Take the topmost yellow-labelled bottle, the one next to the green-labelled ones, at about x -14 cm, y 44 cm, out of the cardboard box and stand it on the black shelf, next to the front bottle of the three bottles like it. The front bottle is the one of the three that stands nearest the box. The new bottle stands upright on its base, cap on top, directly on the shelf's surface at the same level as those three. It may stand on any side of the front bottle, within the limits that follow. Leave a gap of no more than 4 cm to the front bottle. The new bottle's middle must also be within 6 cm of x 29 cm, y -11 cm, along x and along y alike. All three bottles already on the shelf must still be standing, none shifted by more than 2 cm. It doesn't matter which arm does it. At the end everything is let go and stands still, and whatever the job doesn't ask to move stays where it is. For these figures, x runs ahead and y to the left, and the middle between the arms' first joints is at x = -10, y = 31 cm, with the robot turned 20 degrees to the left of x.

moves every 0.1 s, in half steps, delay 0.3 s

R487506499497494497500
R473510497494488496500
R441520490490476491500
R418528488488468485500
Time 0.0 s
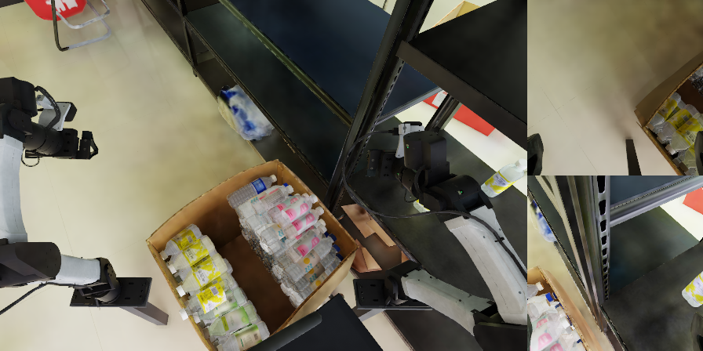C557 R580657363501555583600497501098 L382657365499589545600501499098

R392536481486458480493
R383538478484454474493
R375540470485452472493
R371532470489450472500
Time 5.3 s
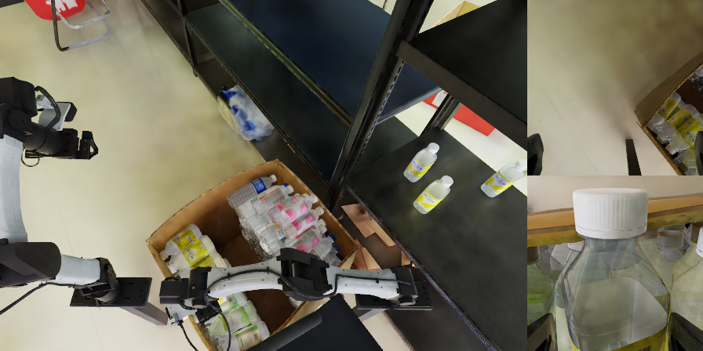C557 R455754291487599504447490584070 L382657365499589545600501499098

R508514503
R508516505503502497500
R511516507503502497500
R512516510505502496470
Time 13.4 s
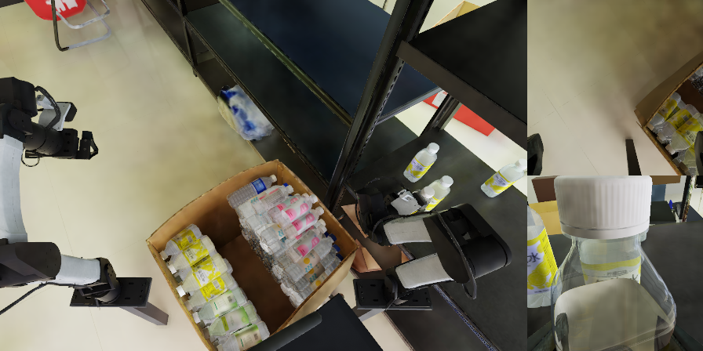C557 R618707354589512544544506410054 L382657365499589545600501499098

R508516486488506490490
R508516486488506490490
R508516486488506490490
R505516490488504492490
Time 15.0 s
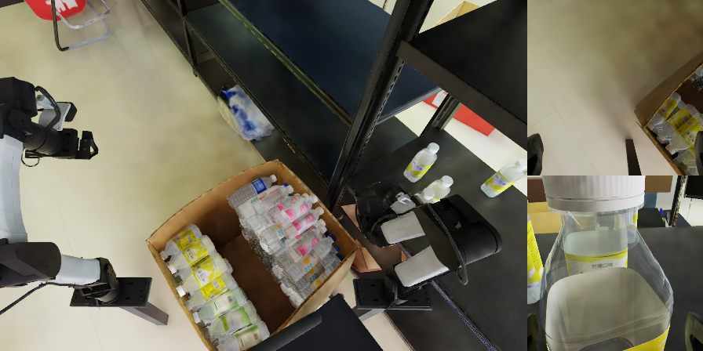C557 R619710352590510542542498409091 L382657364499589545600501499098

R496472501
R489450506511496502500
R480434510517492504500
R474422506511486502500
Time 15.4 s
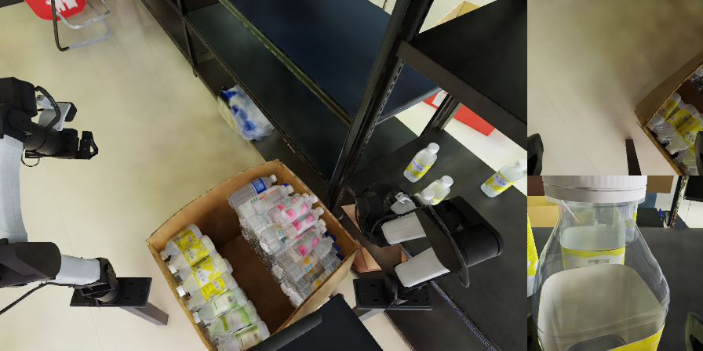C557 R620709350591511541542492410091 L382657364499589545600501499098

R464416505511480502500
R456410504511476502500
R453408501510474503500
R456416502512474504500
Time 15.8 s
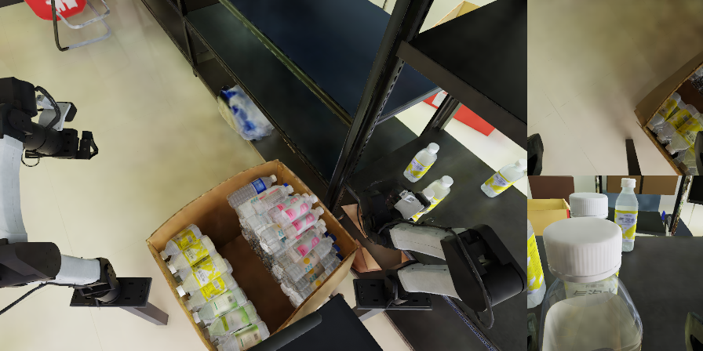C557 R618699349588510547547496412091 L382657364499589545600501499098

R460424502518478508500
R474448504512486504500
R483466506510494505500
R489478506510498503500
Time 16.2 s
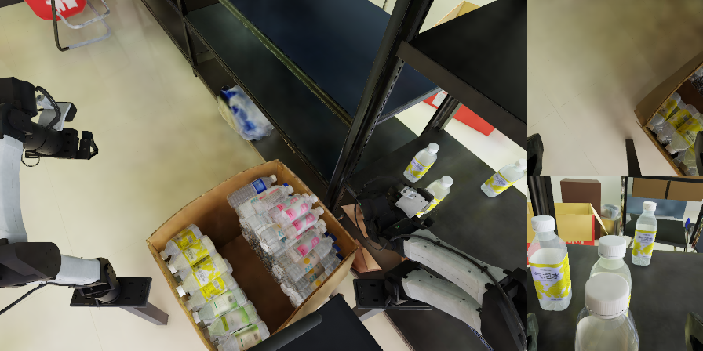C557 R613689348581510558558495419091 L382657364499589545600501499098

R489480506508498503500
R489482506510498503500
R490480508510498503500
R493484505508500503500
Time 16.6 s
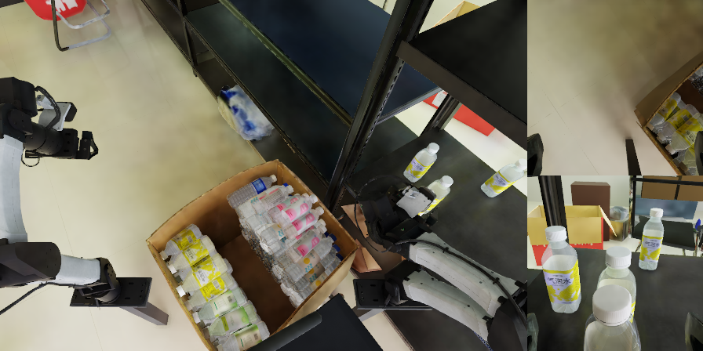C557 R611686348579510561561496421091 L382657364499589545600501499098

R496488501
R498494501
hold
hold
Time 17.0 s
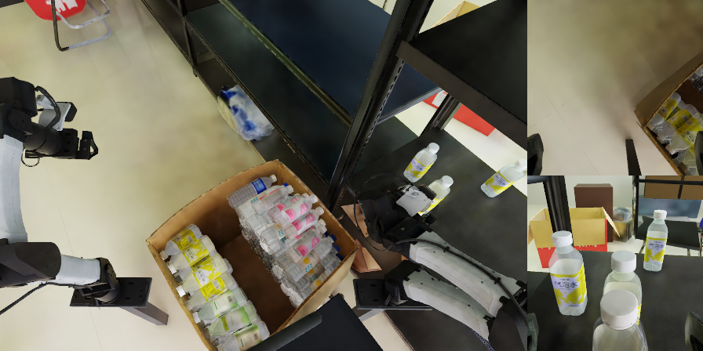C557 R610684348578510562562499422091 L382657365499589545600501499098

hold
hold
hold
hold
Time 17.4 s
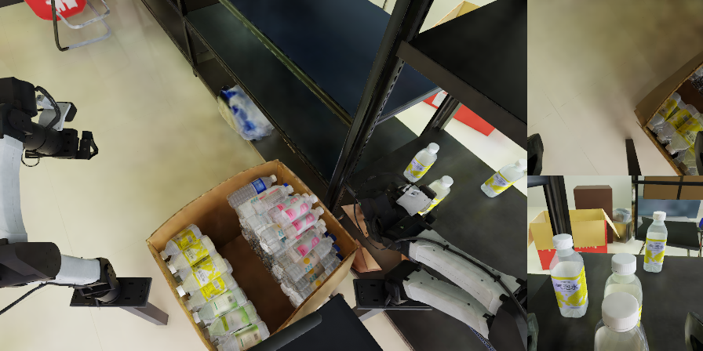C557 R610683348578509562562501421091 L382657364499589545600501499098

hold
hold
hold
hold
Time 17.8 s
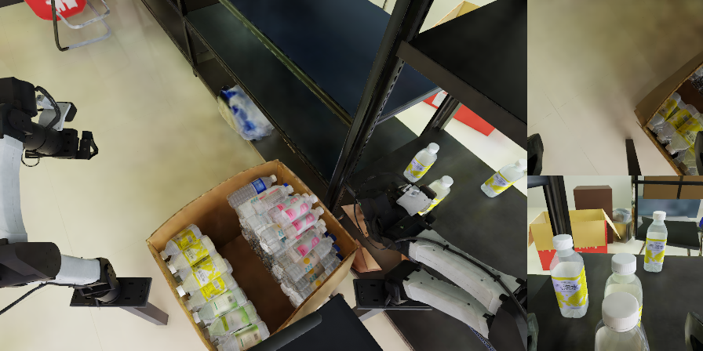C557 R610683348578509562562501421091 L382657364499589545600501499098

hold
hold
hold
hold
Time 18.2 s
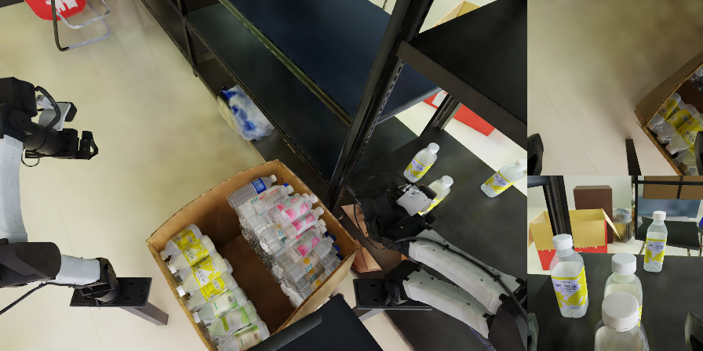C557 R610683348578509562562501421091 L382657364499589545600501499098

done
